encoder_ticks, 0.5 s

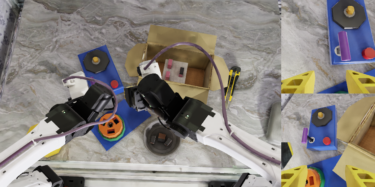R joints 54 87 69 -23 10 31, 281 32 214, 58 50 -64, 41 -86 -30, 45. L joints -41 72 49 -40 -34 -54, 276 198 144, 64 19 -75, 37 -93 7, 36. Camera -3 -5 935, 35 3 -94, 4 -100 -2
2660,3038,2834,1786,2161,2402,45,1581,2864,2604,1588,1666,1435,36

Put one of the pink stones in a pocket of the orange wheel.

2555,3234,3183,1351,2184,2512,31,1581,2864,2604,1588,1666,1435,38
